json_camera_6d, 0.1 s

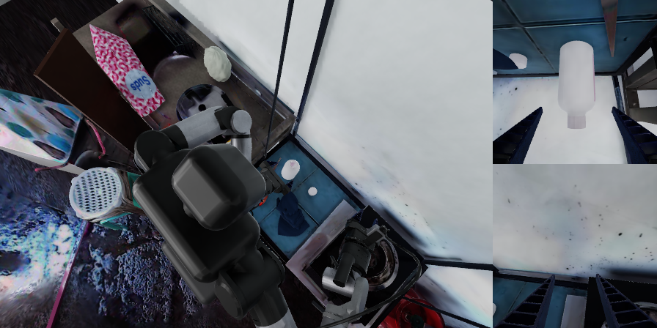R 450 190 936, 54 -65 53, 80 59 -8, 58. L 164 37 1109, 60 -25 76, -62 -75 24, 99. Camera 1196, 0 -30 -95
{"right": {"position": [0.450, 0.190, 0.936], "rotation": [0.263, -0.474, -0.841, 0.800, 0.594, -0.084], "gripper": 0.058}, "left": {"position": [0.164, 0.037, 1.109], "rotation": [-0.510, 0.614, 0.602, -0.617, -0.749, 0.241], "gripper": 0.099}}

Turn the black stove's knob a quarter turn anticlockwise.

{"right": {"position": [0.462, 0.267, 0.934], "rotation": [0.230, -0.424, -0.876, 0.750, 0.651, -0.118], "gripper": 0.058}, "left": {"position": [0.164, 0.037, 1.109], "rotation": [-0.511, 0.613, 0.602, -0.616, -0.750, 0.241], "gripper": 0.100}}
